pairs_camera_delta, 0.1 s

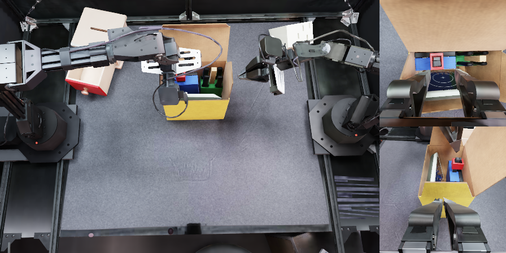R 144 -139 866, -81 19 55, -4 -96 27, 0. L -26 -164 882, 17 4 98, 98 -5 -17, 38. Camera 1010, -1 -29 -96

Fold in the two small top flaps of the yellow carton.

R: grip=+1 | L: position x=+1 y=-13 z=-34 rotation rx=-4.3 ry=+8.2 rz=-7.6 grip=-9
